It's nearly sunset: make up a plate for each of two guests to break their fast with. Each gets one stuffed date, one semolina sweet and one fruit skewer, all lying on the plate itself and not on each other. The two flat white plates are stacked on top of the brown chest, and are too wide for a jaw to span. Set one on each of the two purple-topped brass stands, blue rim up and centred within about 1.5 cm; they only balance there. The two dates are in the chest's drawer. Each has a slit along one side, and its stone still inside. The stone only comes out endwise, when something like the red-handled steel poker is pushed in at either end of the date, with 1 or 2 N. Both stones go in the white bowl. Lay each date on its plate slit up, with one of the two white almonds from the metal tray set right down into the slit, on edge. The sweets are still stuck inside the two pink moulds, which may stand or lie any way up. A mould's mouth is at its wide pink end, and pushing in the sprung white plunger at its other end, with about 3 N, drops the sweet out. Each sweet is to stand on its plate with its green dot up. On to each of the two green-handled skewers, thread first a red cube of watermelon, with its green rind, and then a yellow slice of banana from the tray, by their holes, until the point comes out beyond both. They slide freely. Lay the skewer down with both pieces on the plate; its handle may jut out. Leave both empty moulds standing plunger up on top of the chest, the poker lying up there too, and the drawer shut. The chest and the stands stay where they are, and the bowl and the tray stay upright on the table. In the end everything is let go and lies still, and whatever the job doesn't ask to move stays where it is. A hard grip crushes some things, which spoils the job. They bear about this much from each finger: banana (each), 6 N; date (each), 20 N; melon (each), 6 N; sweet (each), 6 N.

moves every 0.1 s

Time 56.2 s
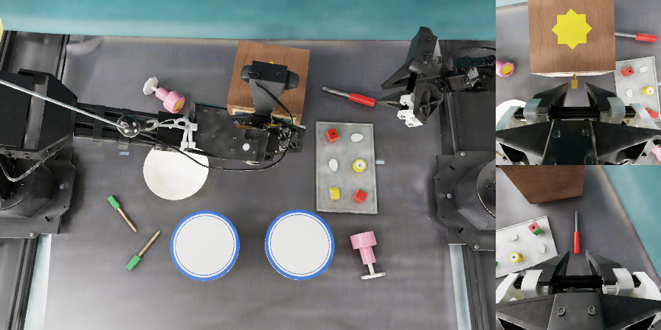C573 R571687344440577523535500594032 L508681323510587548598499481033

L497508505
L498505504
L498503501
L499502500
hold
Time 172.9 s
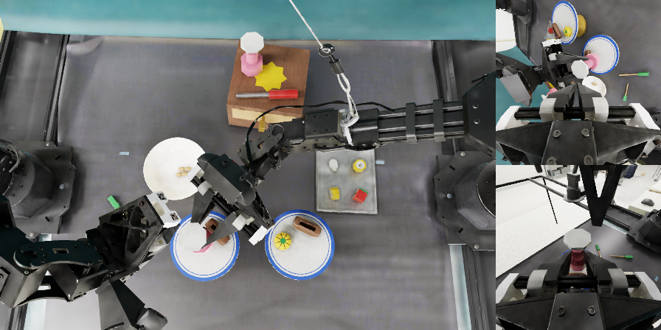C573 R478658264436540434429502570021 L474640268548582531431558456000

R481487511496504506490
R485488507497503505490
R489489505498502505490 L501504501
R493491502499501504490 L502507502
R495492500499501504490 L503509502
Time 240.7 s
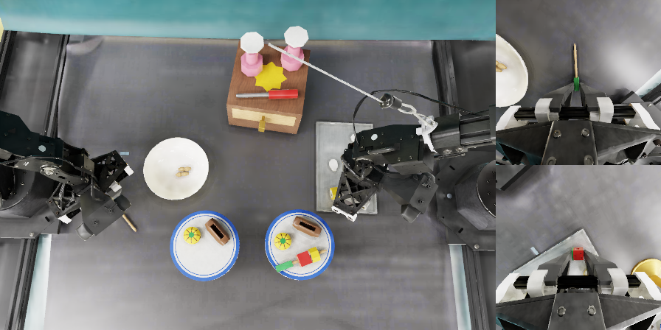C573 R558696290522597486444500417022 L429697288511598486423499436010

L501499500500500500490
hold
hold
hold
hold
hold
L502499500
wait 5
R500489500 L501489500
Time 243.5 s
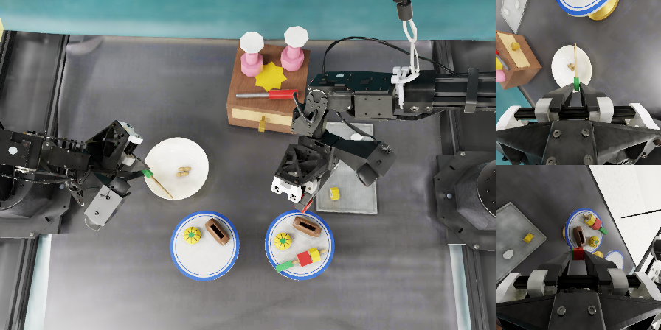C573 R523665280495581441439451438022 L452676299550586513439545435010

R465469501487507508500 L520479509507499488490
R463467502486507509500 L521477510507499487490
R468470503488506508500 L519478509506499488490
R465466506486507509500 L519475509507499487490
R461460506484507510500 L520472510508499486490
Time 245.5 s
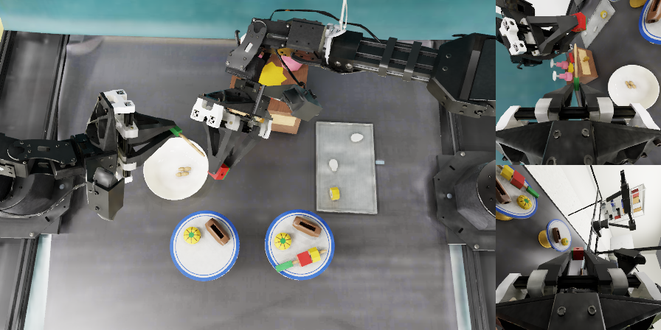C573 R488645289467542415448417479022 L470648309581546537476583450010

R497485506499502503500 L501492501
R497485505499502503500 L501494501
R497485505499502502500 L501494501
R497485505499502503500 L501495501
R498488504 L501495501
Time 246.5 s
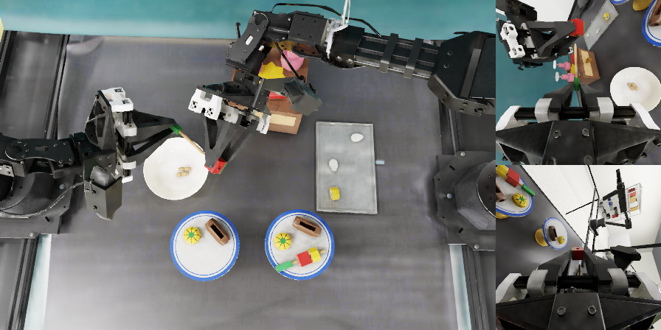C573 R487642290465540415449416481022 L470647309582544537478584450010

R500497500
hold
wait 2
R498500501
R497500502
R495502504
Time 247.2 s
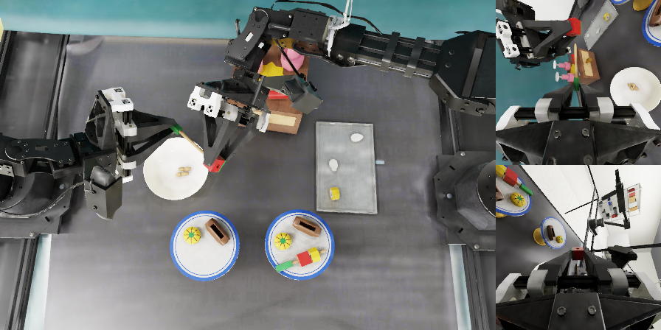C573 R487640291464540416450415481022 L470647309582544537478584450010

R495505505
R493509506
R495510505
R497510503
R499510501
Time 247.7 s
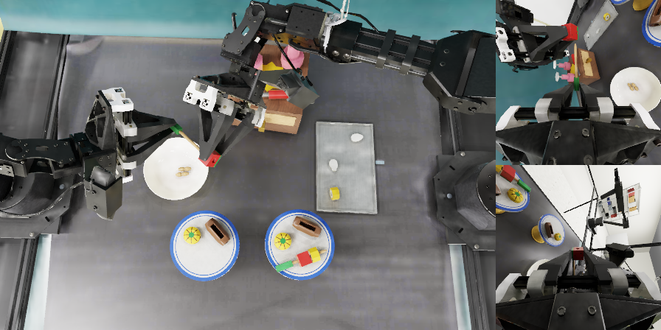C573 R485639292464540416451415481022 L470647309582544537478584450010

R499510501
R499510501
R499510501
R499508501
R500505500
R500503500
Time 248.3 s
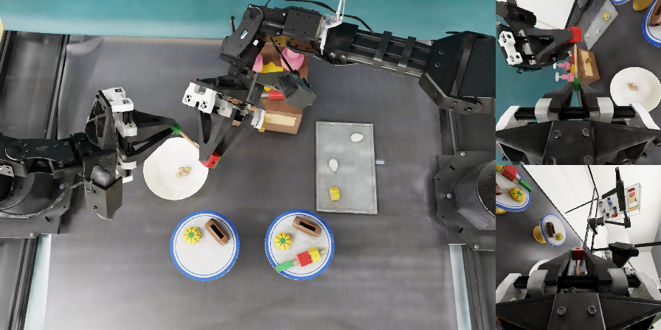C573 R485641293465540415450416481022 L470647309582544537478584450010

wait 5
R500501500
R500501501
R499501501500501500500
R498501502
R498501501501502500500
R498501502
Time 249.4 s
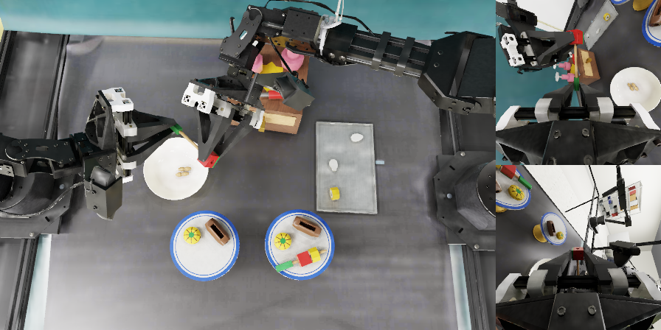C573 R484642293464541416449416481022 L470647309582544537478584450010

R499500502
R499500502501501500500
R497500504
R495501505
R494500507
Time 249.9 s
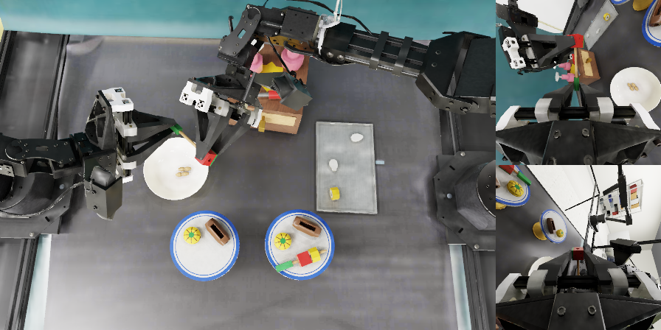C573 R483643294463541417449416481022 L470647309582544537478584450010

R495500505
R496501505
R495500505
R494501505
R496500504
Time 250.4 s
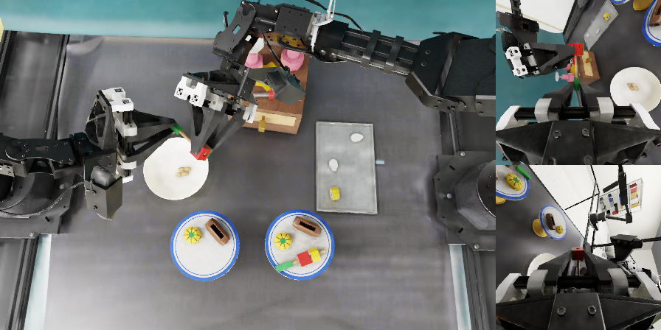C573 R481644297463541417449416481022 L470647309582544537478584450010

R496500504
R495500505
R494501506
R495500504
R495500505
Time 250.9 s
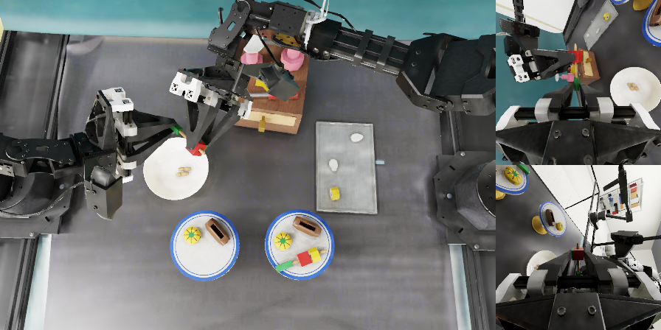C573 R479644299463541417449416481022 L470647309582544537478584450010

R495500505
R494501506
R496500504
R496499503
R495500505
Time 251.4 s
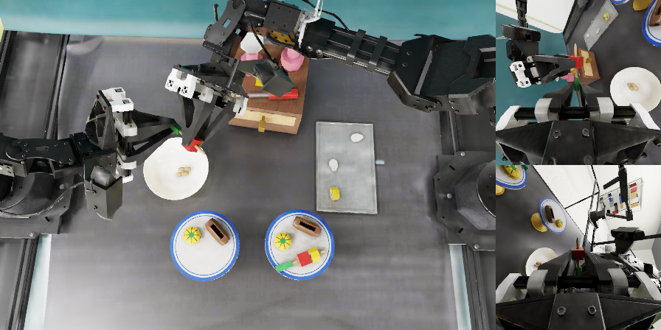C573 R477645300463541417449416481022 L470647309582544537478584450010

R494500506
R495500504
R497499502
hold
hold
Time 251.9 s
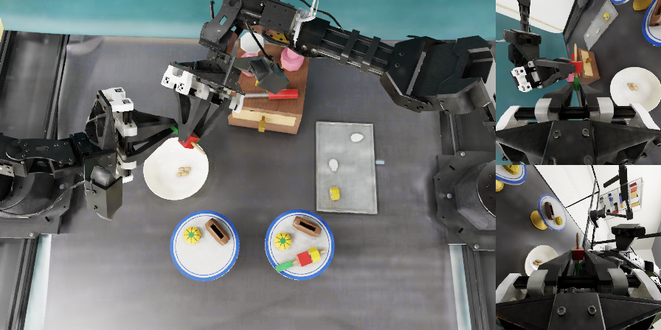C573 R476645302463541417449416481022 L470647309582544537478584450010

hold
hold
hold
hold
R500499500500500501514
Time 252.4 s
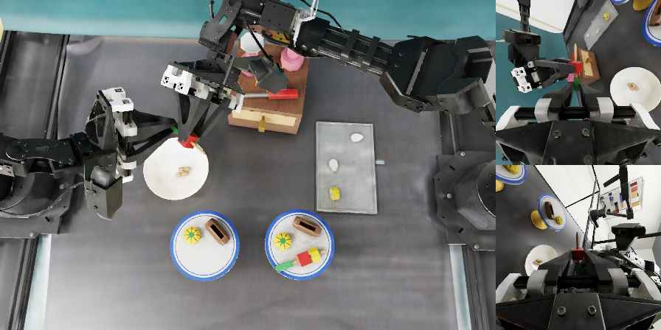C573 R476645302463542417449416481024 L470647309582544537478584450010

R500498500499500501514
R500499500500500500508
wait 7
R508494505
R515488509
R516476507499507496500
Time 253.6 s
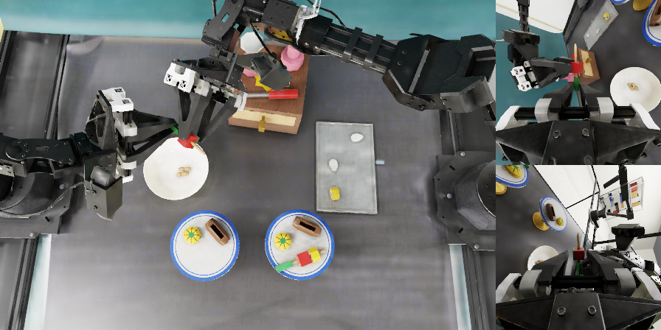C573 R478644303463542417447417482035 L470647309582544537478584450010

R513466504499513492500
R506466496499517490510
R500473490499517489510
R498481488499518489506
R499485485499517489500
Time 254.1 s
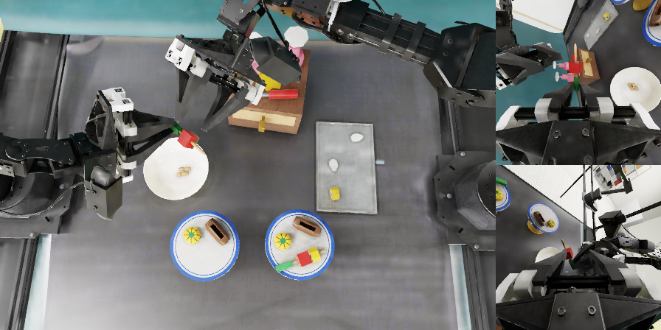C573 R479633304449547428431428501044 L470647309582544537478584450010

R501490485499517489500
R503494487499517489500
R506498489499517489500
R508501489499517489500
R511505490499517489500
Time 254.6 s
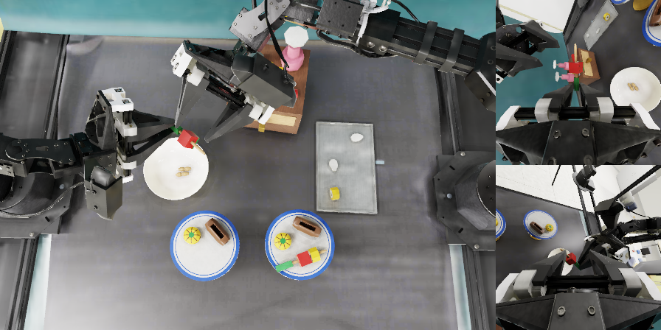C573 R480632300441556442422442525045 L470647309582544537478584450010

R513506491499517489500
R516509491499517488500
R518510492499517488500
R521512492500517488500
R524513493500517488500
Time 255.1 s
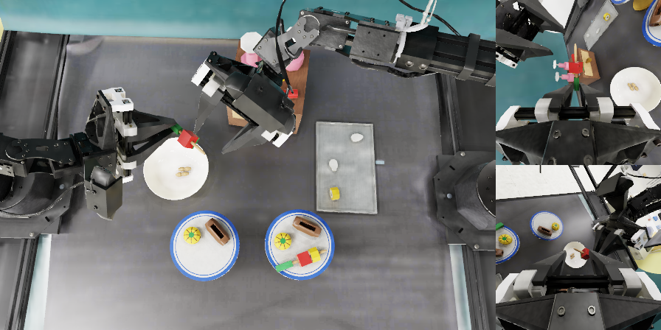C573 R487636298438566458423459549045 L470647309582544537478584450010

R526516494500517488500
R528518494500516488500
R531522496500516488500
R533523495500516488500
R536525495500516488500
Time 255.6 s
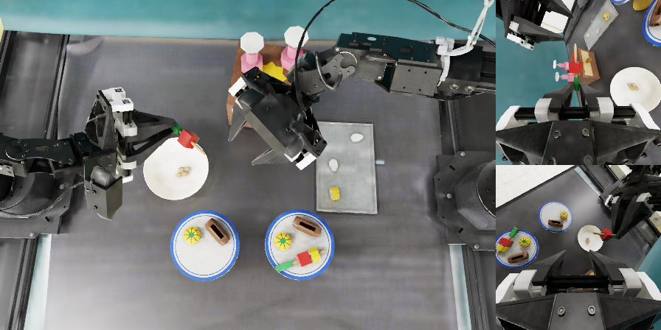C573 R499643297442577473434475571045 L470647309582544537478584450010

R537526495500516488500
R525518496500509492500
R526519496500509492500
R531522497500512490500
R526520496501509492500
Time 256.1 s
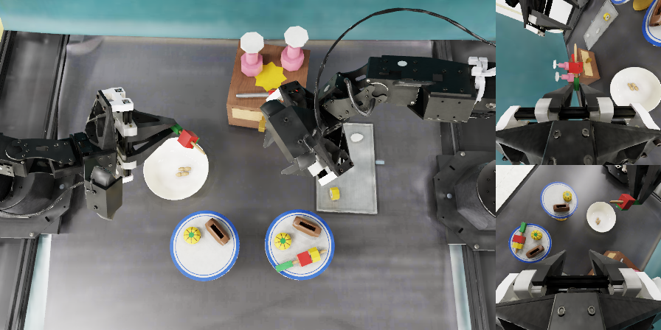C573 R512650296449584483449486585045 L470647309582544537478584450010

R527522496501508492500
R532525496500510491500
R530524497500509491500
R530526496501508491500
R532528497501509491500
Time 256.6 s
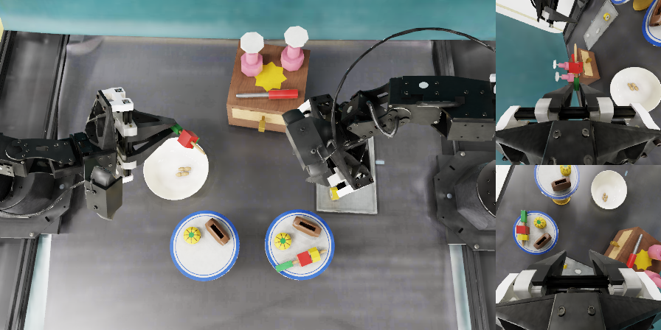C573 R524657295457590489463493593045 L470647309582544537478584450010

R533529496500509491500
R533530496500509491500
R533532496500509491500
R535534496500509491500
R524526497501505493500
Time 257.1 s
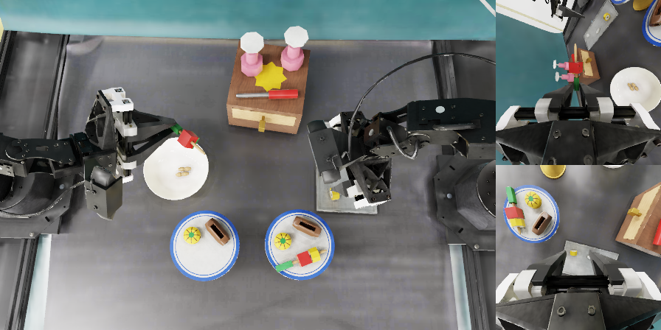C573 R537668293466594494480499598045 L470647309582544537478584450010

R521525498501503494500
R521527498501504494500
R521528497501504494500
R519525498501503494500
R516521497501501495500
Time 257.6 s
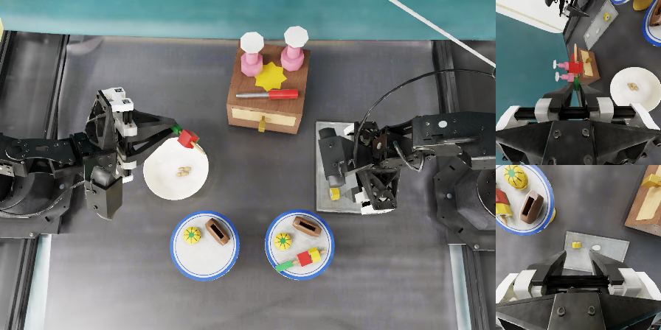C573 R545675292471596496489501599045 L470647309582544537478584450010

R514519498501500495500
R510517498501499497500
R507517499501498497500
R504517499502498497500
R504519498501498497500
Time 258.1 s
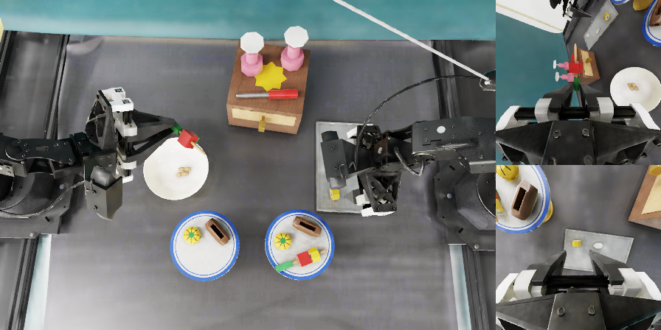C573 R546679292472596497491500600045 L470647309582544537478584450010

R505519498501497497500
R505517499501497497500
R505515499501498496500
R506512499501498497500
R506511499501497497500
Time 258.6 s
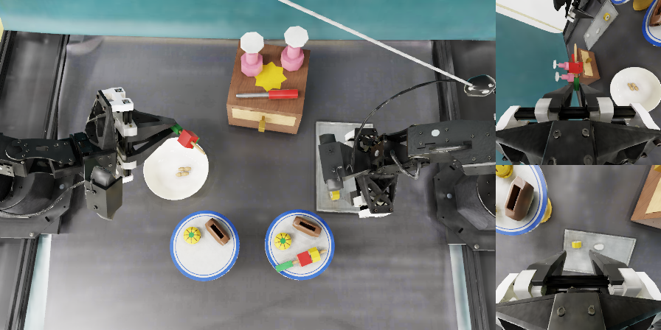C573 R546681292472596497492500600045 L470647309582544537478584450010

R506510498501497497500
R505509499501497497500
R505508499501498497500
R503504499
R501503499
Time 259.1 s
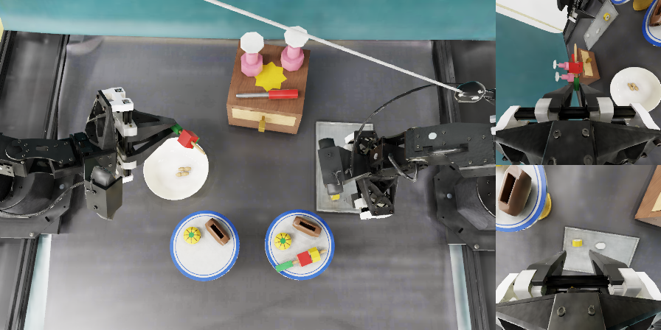C573 R547683292474597497490500599045 L470647309582544537478584450010

hold
hold
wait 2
R498510500
R496518499
R496520499
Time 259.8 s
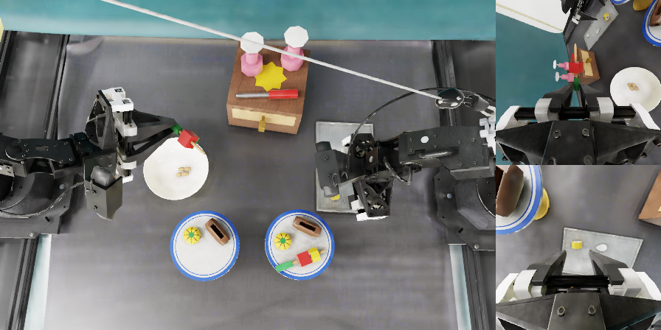C573 R546688292475597498490500599045 L470647309582544537478584450010

R496517498500499501500
R498511499
R498508500
R498508499
R498508499
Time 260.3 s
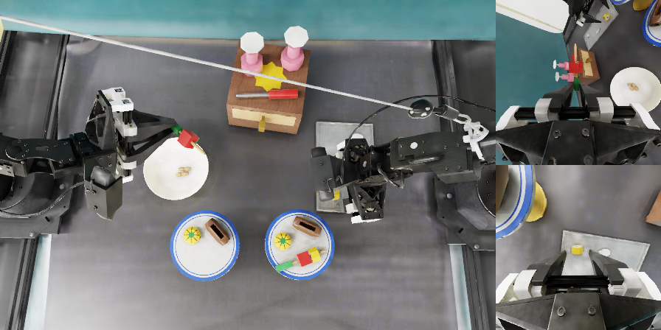C573 R545693292474597498489499599045 L470647309582544537478584450010

R499508499
R499508499
R499509499
R499506499
R500503500
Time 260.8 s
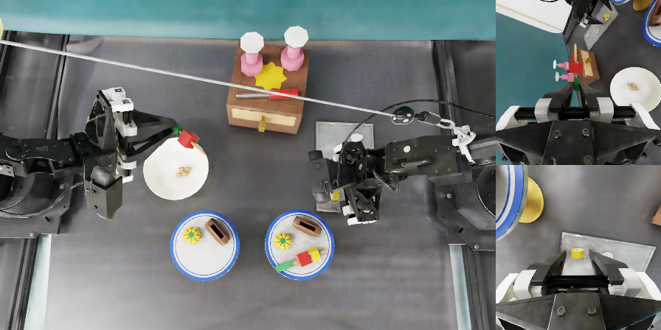C573 R545696291474597498489499599045 L470647309582544537478584450010

hold
hold
hold
R500500500499500500477
R500500500499500500477
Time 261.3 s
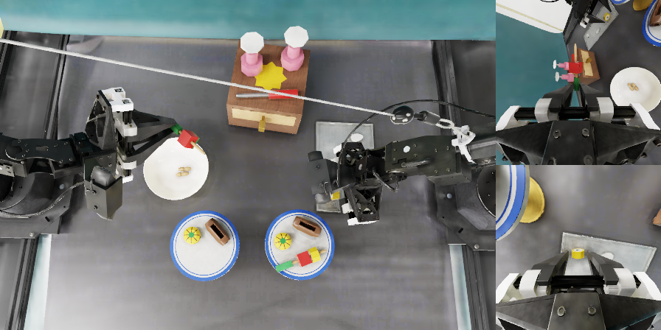C573 R544696291474597497488500599029 L470647309582544537478584450010

R500500501500501500487
hold
hold
hold
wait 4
R499490500
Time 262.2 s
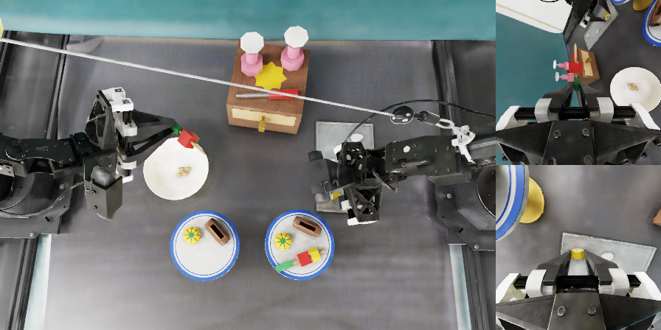C573 R545696291475597497489500599024 L470647309582544537478584450010

R499479500
R489468497495506502500
R476461496491512505500
R470464495488516505500
R469468495487518506500
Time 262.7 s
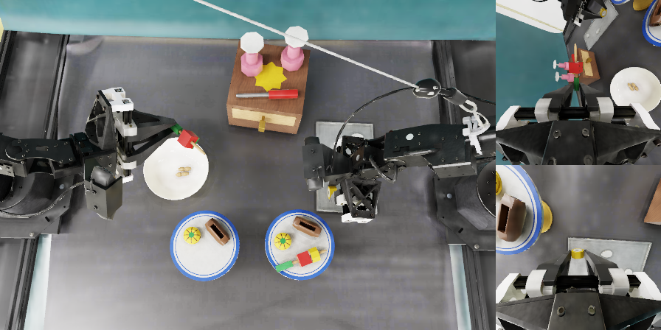C573 R541687290475596492500508600024 L470647309582544537478584450010

R467471494486518506500
R467473494486517506500
R467474495485516506500
R467474495485516505500
R466473496485516505500
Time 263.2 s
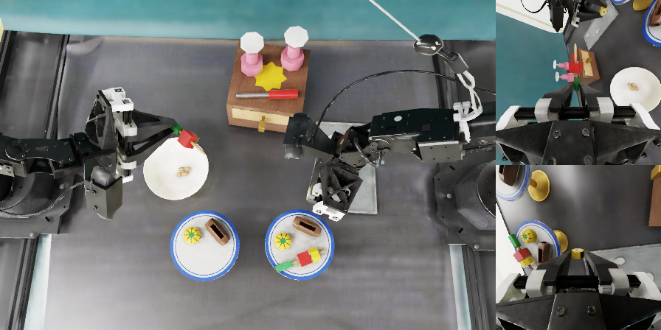C573 R528677287465591479527531591024 L470647309582544537478584450010

R466472496485516506500
R466470496484515506500
R465468497484515506500
R465467498483515506500
R465465499483514507500
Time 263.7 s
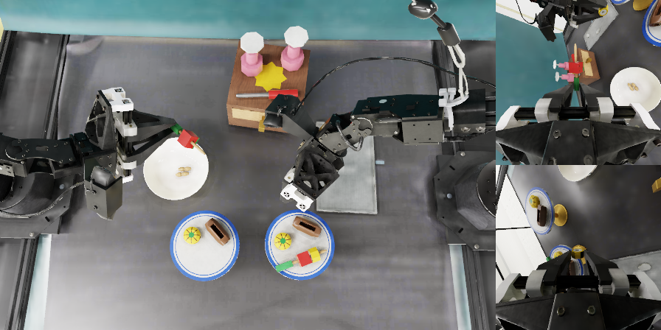C573 R515668285454583468544553572024 L470647309582544537478584450010

R466463500483513507500
R466462501483513507500
R467461501482513507500
R466458501482512507500
R467457503482511507500
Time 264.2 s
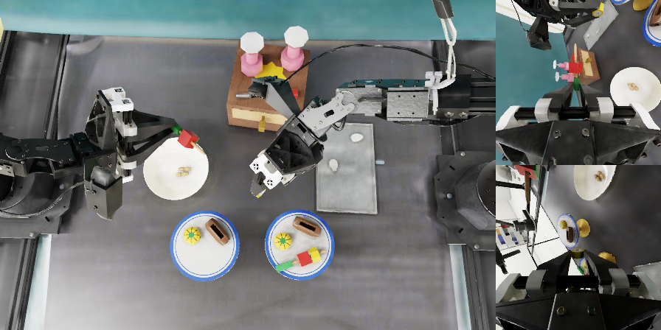C573 R503656285442570458553571545024 L470647309582544537478584450010

R467455504482511508500
R464455510482511508500
R462455514482510508500
R471467514488506507500
R483478511495502505500
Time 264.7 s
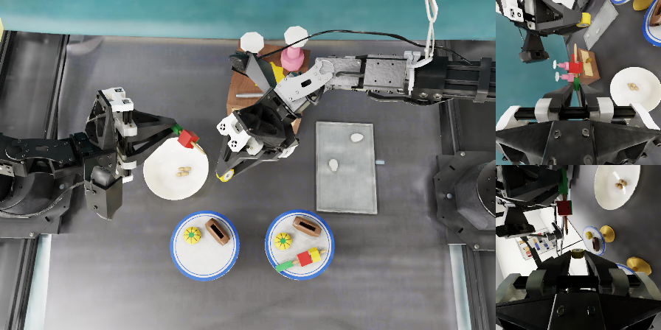C573 R490645289432556452554582520024 L470647309582544537478584450010

R489484508499500504500
R491486507500500504500
R491487507500500504500
R492487507500500504500
R494485505500500504500
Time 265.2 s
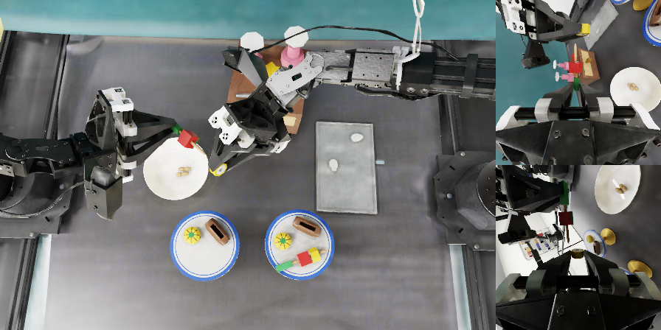C573 R488646291432555451554582519024 L470647309582544537478584450010

R495484504501500505500
R496484502501500505500
R496485502501500505500
R497484502501500505500
R497485502501500504500
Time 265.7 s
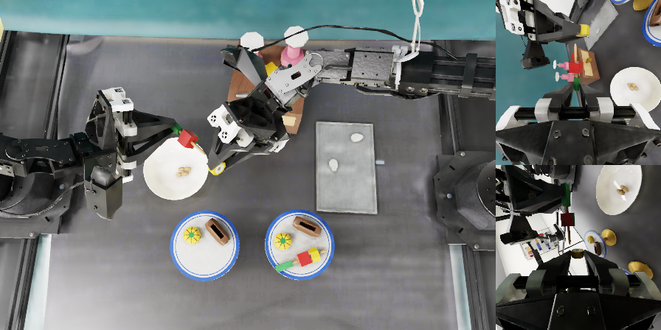C573 R487645291432555452553583519024 L470647309582544537478584450010

R497486502500500503500
R499489502
R500492500
R501494499
R500495500
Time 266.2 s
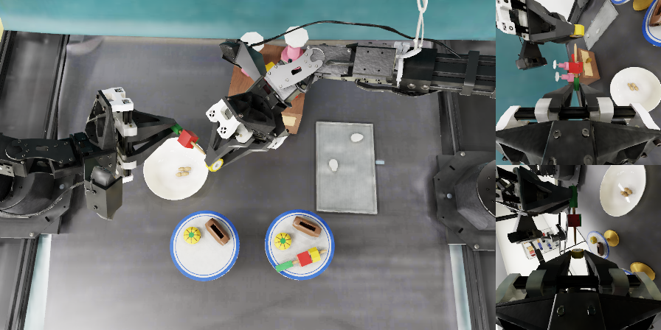C573 R486642292431553452551584519024 L470647309582544537478584450010

R500497499
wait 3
R499500501
R497499502
R496501504
R494503506
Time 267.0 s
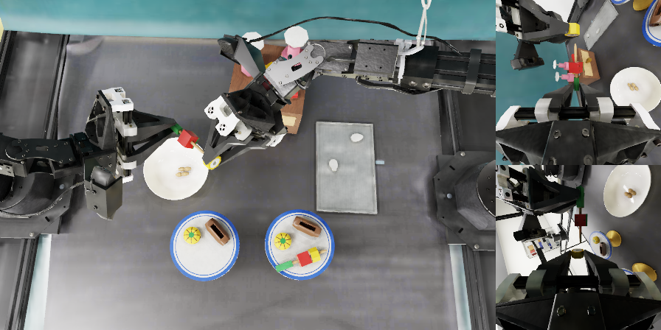C573 R485640292430552451549585519024 L470647309582544537478584450010

R495507507
R497510505
R498510503
R498509503
R499511502
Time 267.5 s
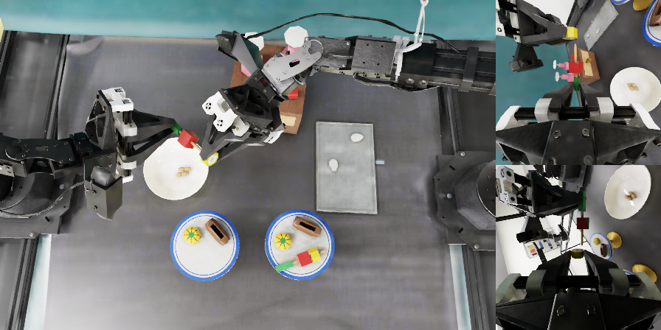C573 R485640293430552452549585519024 L470647309582544537478584450010

R499510502
R499507501
R499505501
R500502500
hold
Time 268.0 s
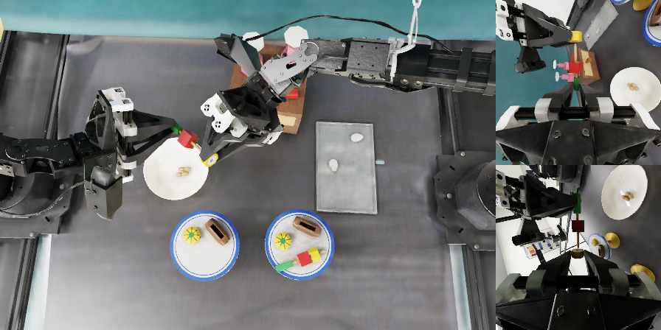C573 R484642293430553451551584519024 L470647309582544537478584450010

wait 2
L500499500
L501498499
L500497499
L501497499
L501497500
L501497499
L501496499
